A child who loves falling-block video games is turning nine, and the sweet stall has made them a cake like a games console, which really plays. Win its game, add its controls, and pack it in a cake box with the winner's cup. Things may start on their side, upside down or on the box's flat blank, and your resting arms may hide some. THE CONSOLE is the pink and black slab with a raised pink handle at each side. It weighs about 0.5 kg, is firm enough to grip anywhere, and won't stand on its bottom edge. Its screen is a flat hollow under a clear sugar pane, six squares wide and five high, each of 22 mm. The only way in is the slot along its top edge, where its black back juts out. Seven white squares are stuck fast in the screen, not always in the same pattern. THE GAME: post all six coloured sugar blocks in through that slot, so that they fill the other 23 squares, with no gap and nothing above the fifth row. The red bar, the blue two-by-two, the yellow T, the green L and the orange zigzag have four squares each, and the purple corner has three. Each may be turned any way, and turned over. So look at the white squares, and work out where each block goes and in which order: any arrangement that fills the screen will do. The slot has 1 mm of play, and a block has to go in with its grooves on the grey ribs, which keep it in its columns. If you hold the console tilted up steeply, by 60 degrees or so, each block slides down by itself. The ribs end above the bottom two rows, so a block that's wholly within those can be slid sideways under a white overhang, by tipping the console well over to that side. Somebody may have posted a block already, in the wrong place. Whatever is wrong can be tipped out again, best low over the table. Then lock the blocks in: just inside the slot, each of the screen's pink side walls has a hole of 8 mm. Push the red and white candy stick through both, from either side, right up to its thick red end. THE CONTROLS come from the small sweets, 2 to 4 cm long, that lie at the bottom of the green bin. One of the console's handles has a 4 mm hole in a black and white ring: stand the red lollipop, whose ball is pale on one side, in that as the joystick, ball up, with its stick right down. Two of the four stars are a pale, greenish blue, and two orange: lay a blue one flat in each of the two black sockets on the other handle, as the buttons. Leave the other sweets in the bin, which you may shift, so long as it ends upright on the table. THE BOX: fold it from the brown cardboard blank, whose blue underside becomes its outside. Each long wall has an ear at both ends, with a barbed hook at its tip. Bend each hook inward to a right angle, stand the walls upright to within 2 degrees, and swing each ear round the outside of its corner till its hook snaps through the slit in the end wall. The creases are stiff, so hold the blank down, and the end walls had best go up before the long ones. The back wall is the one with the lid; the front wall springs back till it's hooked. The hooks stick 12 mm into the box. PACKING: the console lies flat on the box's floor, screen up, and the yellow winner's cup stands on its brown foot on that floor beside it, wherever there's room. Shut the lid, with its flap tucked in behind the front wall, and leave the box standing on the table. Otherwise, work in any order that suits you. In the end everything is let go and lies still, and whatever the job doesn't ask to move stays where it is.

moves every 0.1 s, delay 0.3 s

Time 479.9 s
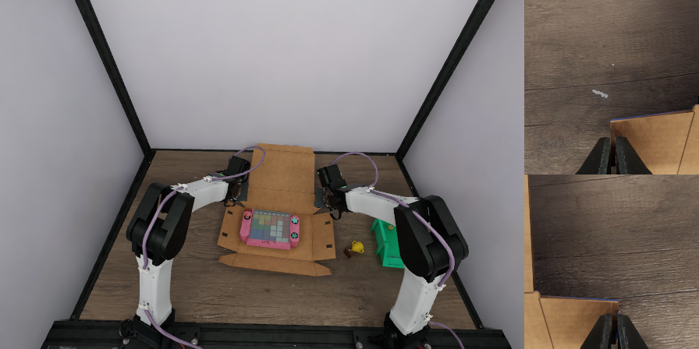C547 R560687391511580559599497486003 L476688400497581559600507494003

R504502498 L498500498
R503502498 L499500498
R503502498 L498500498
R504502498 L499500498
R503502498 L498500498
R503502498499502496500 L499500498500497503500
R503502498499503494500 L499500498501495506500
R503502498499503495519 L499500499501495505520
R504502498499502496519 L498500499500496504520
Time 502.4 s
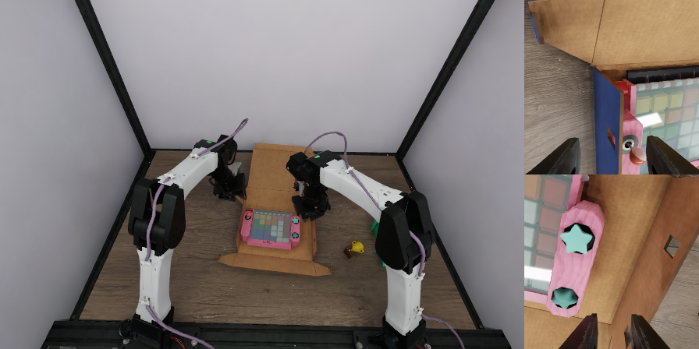C547 R537676362503600500597498523017 L482677384536593507593465492039

R483489510506468505500 L498482549511505469500
R483492509505468505500 L498481548512505469506
R483492509505468505500 L497479547512505469500
R482492510505468505495 L497478547513505469506
R482492509505468506495 L496478548513504468500
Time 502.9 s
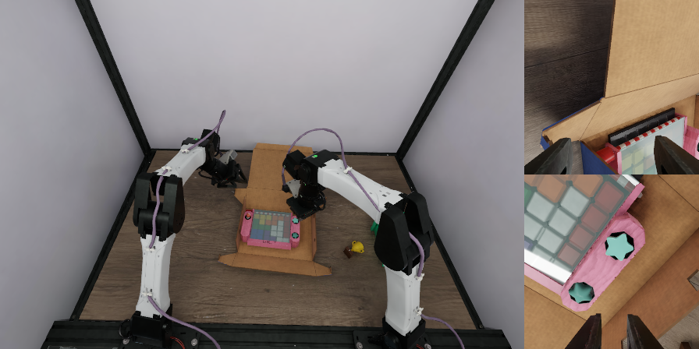C547 R532675363497600502584501554014 L482678402564576512577437488047

R481491509505468506495 L502488536511504474500
R482491508505469506500 L508496524508503481500
R486491508505476505500 L508495513506503487500
R486491507505476505500 L504488508506502491500
R485491507505474505500 L500487504504502493500
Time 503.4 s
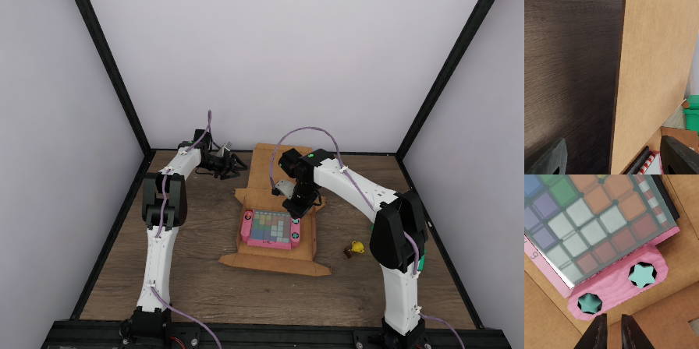C547 R526675364491600502561504579006 L483680418584552516555418481053

R482492508505471506500 L497490501503502495500
R481493508505469506500 L495492500502502496500
R486497506504475505495 L495493499502502497500
R490499504503482504495 L494493499502502497500
R493501503503487503500 L494493500502501497500
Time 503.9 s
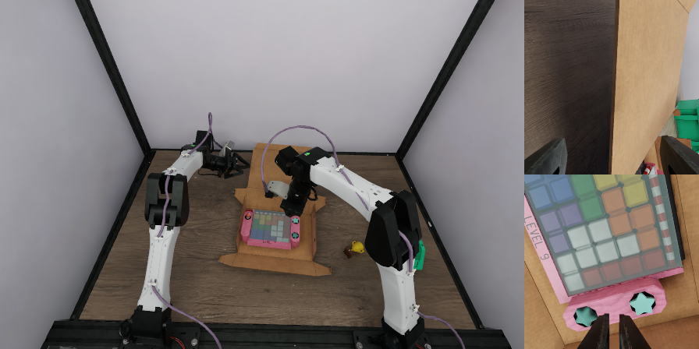C547 R521674366486599502536504593005 L486679421587546518549416478053

R494502504503490503500 L494493500502501497500
R495505504502492503500 L494493500502501497500
R496508502501493502506 L494493499501502497500
R498508501500494501500 L494493499501502497500
R499506501500496501500 L496494498501502497500
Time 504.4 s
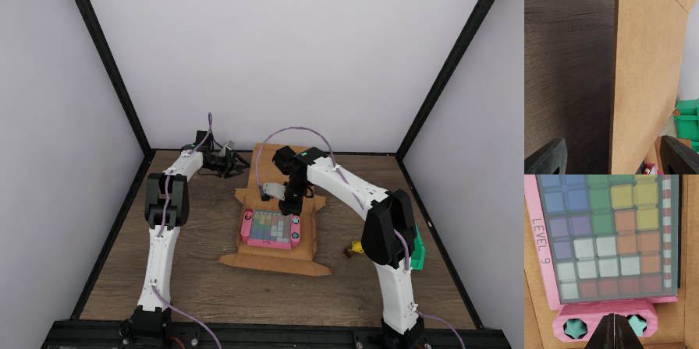C547 R518675367482598501519502598000 L486679422587546518549416477053

R499503501500497501500 L496494499
R499501500500497501500 L496493499
L495493499
L495493499
L495493499
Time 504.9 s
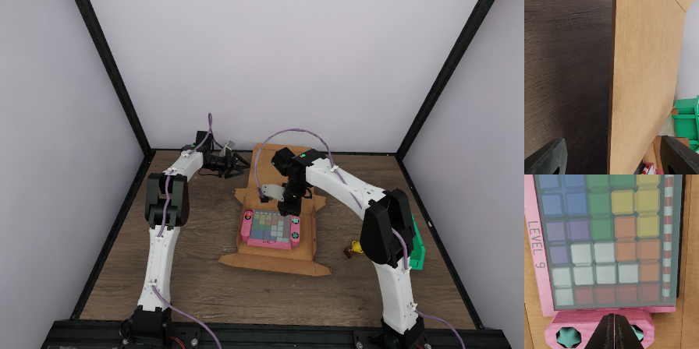C547 R518677368482598501516502599000 L486679421588545517548415477053

L495494499
L495494499
L495494499
L495495500
L495495500
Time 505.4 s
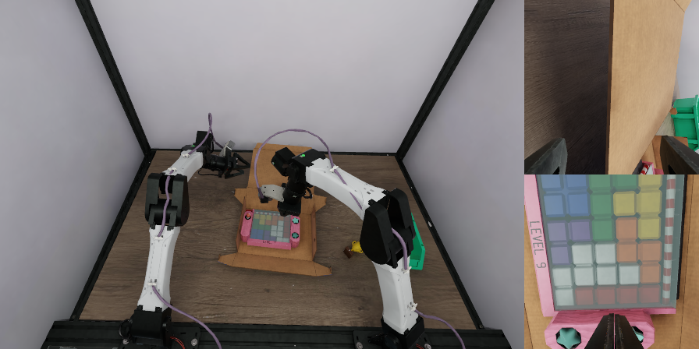C547 R517677367481598501514502599000 L486679421588544517547415477053

L495495500
L495495500
L495495500
L495495500
L495495500
L495495500
L495495501
L495496501
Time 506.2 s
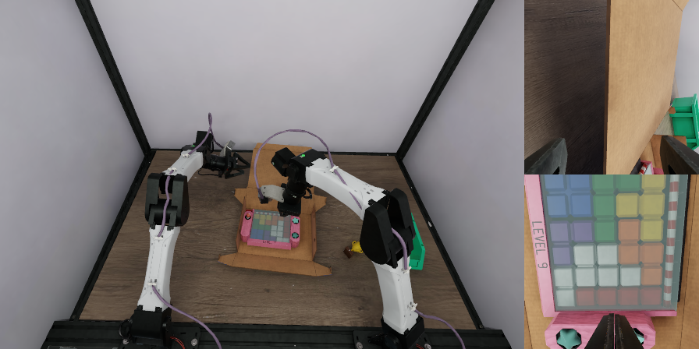C547 R517677367481598500513502599000 L486679421588544516546415477053

L495496502
L495496502
L495496502
L496496502
L496496502
L496496502
R499513501 L505500501502498500500
R498526502500499500500 L514503501504496500500
R497538503 L522507503503496500500
R495541506501498501500 L528501507504496500500
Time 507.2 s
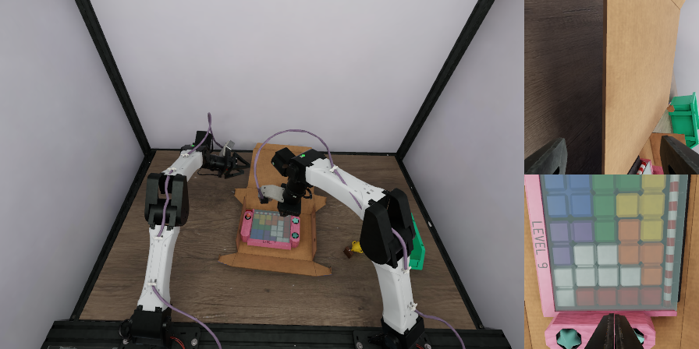C547 R517677367481598500513502599000 L486678421589543516546414476053

R494533508503498502500 L532487515508497500500
R494524508504498503500 L529489517508497500500
R494517508504498503500 L517493515506496501500
R494515507504498503500 L507495513504496501500
R495513506503498502500 L500497512503495502500
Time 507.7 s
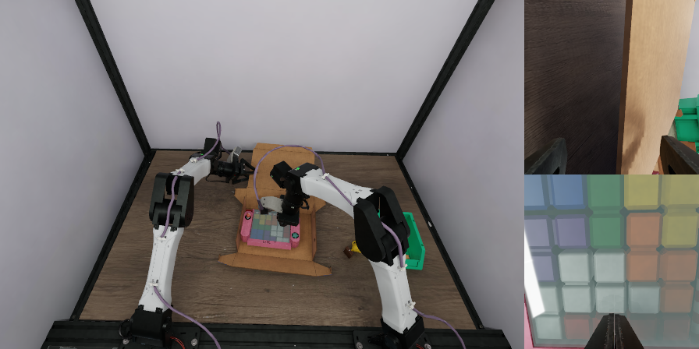C547 R518692366483599497513505599000 L494685419589542516545414477053

R495513506503498502500 L497498511503496502500
R495512507502498502500 L497489505508496501500
R495512507502498502500 L496478499514496501500
R495512506502498502500 L496469491519496500500
R494513506502498502500 L496452488525496500500
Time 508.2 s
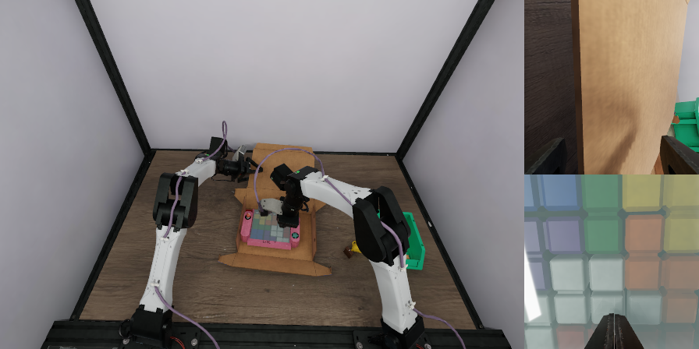C547 R518693366482598499512504599000 L498683420589541517545414475053

R494512506502498502500 L497436490532497499500
R494513506502498502500 L498432489536497498500
R495512506502498502500 L497442486537497498500
R495512506502498501500 L498448484538498498500
R495513506 L499447481539499497500
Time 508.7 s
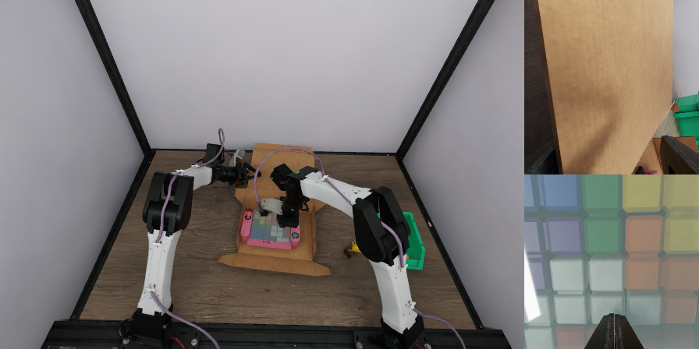C547 R518693367482598499512504599000 L496681413589539523545417466053

R495513505 L500446479540500497500
R496512506 L501448475541500497500
R496512506 L502449473542500496500
R497513506 L502452471542501496500
R497513506 L503454469542501496500
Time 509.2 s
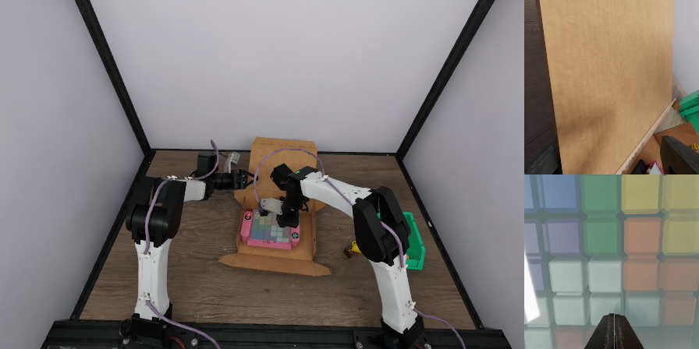C547 R517693367482598499512503599000 L494675404589529535545430445054

R497513506 L504457477534501497500
R497513505 L504459477532501497500
R497513505 L504461479530502497500
R497513505 L504462477531502497500
R497513505 L504462480528502498500
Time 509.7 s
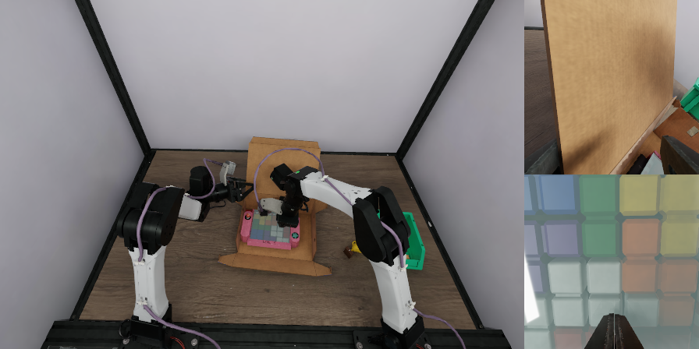C547 R517693367481598499512503599000 L492671395589515543544448426054

R497512505 L505463481526501498500
R498513505 L505464483525501498500
R498513505 L505465482525501497500
R498513505 L505465482524502497500
R498513505 L506465482524502497500
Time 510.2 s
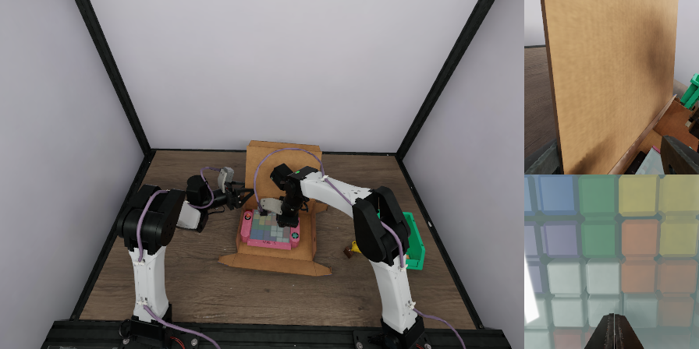C547 R517693367481598499512503599000 L491670390589508544544460420054

R499512505 L507466482525503497500
R499512505 L507466484524503497500
R500513506 L508466485522504498500
R501512506 L509465486521505498500
R501512506 L509466486520505498500
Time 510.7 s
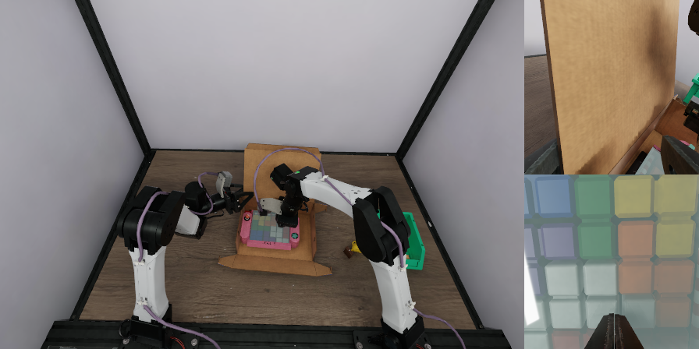C547 R516693367480598499511504599000 L490670387588505547546465418054

R501512506 L510466486520505498500
R500513505 L509465487520505498500
R501513505 L509465487520505498500
R501512505 L510466486520505498500
R501512506 L510466487520505498500
R501512506 L510466487520505498500
R501513506 L510466487520505498500
R501512506 L510465487520505498500
R501513505 L510466487520505498500
R501512505 L509466487520505498500
R501512505 L509466487519505498500
R501513506 L508467499514505498500
R501512506 L506469512509504498500
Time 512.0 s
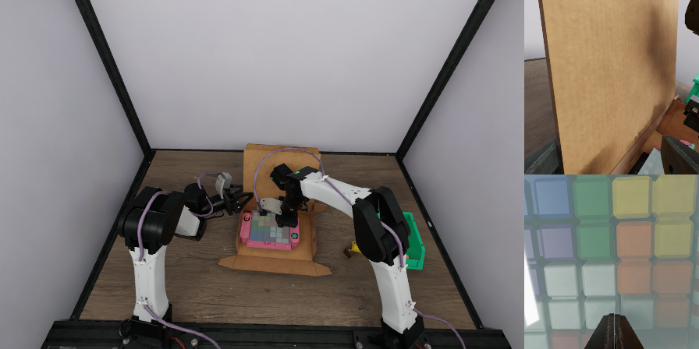C547 R516693367479598499511504599000 L490670387588504548546467418054

R501512506 L506470524503505499500
R501512505 L505473534498504499500
R501512505 L487485522493501499500
R501513505 L469502507489498500500
R501512505 L465511499488497500500
R501502505 L460507494491496500500
R501491505 L462499490494496499500
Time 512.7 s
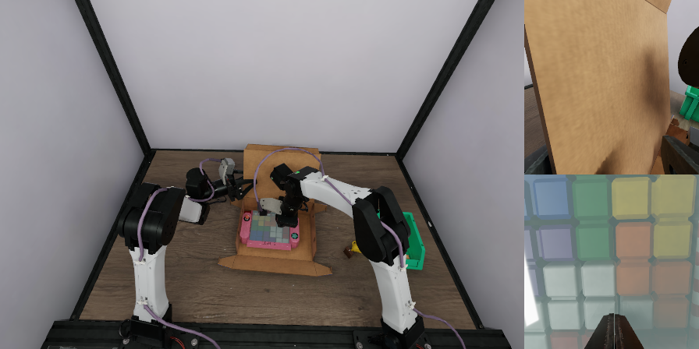C547 R516693367479598499511504599000 L493661393591500540539472412054

R501477505 L473495490496497499500
R501462505 L481494495497496499500
R502457504 L490495500498496499500
R503451502 L493497501497496499500
R505455498 L493498502497496499500
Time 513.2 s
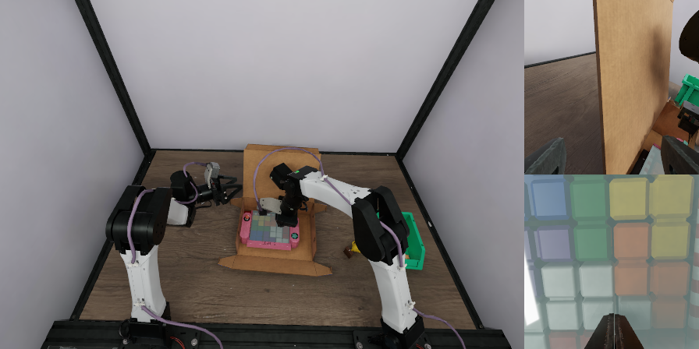C547 R516693367480598499511504599000 L481664391591504540539466415054

R506457496 L493497502497495499500
R506461496 L493497503497495499500
R507468496 L492497503497495499500
R506471496 L493497503497495499500
R506475496 L493497503497495499500
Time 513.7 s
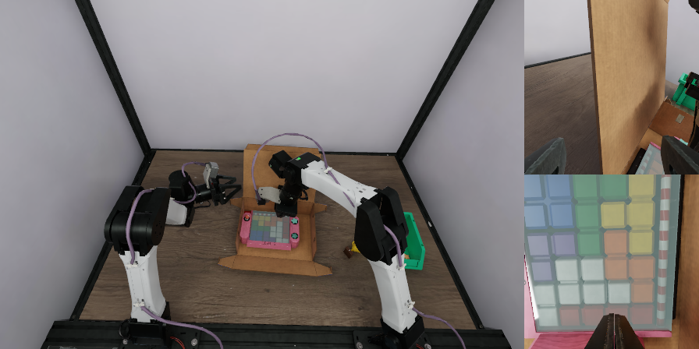C547 R515681369479598500511502599000 L481664390592504539538466414054

R505475497 L492497503497494499500
R505476498 L492497504497494499500
R505477498 L492497503497494499500
R505478498 L492497504497494499500
R505481498 L492497504497494499500
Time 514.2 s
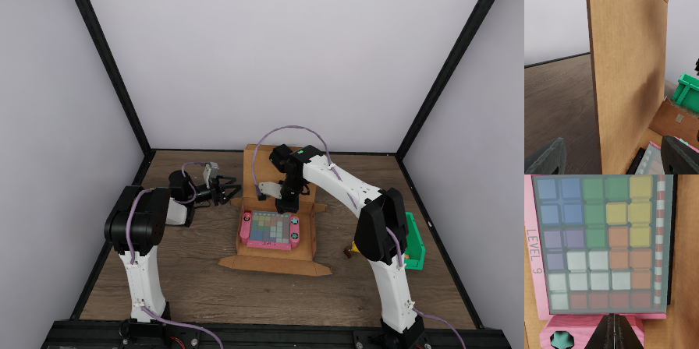C547 R515675369480598499511503599000 L481664390592504539538466414054

R504484498 L492497504497494499500
R504487498 L492497504497494499500
R504487498 L492497504497494499500
R504487499 L493497504497495499500
R504486500 L494499504497496499500
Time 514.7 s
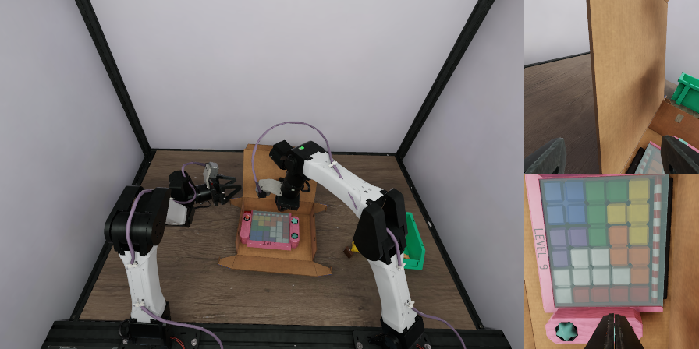C547 R515672369480598499511503599000 L481664390592504539538466414054

R504486500 L495501504498496499500
R503486500 L496502503498497499500
R503486500 L497502503498498499500
R503486500 L497501503
R503486500 L497501503
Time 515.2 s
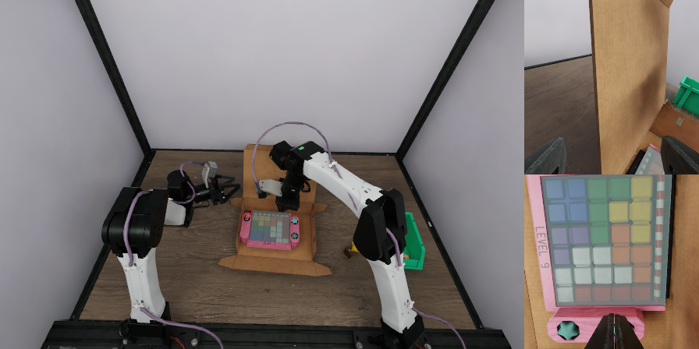C547 R515672368481598498511504599000 L480662390591504541540465415054

R503487500 L497501503
R503488500 L497501503
R503492499 L497501503
R503494498 L498501503
R502494499 L500501502
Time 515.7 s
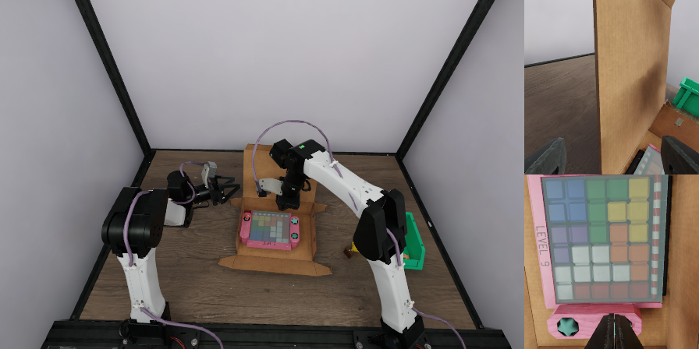C547 R515671369481598499511503599000 L479663390591504542540463416054

R502494499
R502494499
R501494499
R501494499
R501494499
R502494500
R502494500
R502494499
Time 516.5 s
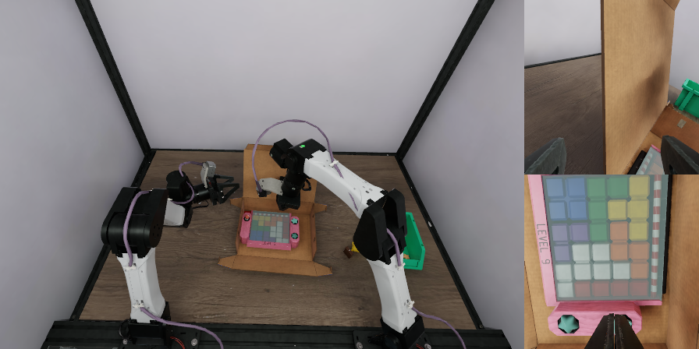C547 R516671369481598499511503599000 L479663390590504543541463417054

R501494499 L501502501
R501494499 L501502501
R510493503501508502500 L501503499495497505495
R518493506501516503500 L501502498490493510495
R524492508501522504500 L500502497485490515492
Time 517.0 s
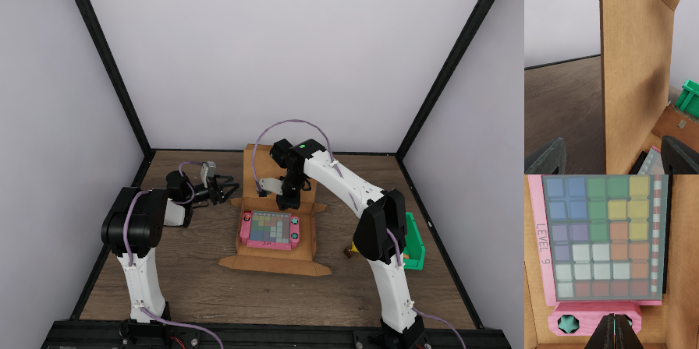C547 R516671369481598499511503599000 L479662390590504543541464416054

R527487510503527506500 L498499494484488518493
R525480512505529508500 L497503493481488519492
R523478512506530509500 L495511495479487520492
R521480512506530509500 L494514495477487520492
R521484512505531508500 L493513492477487520492
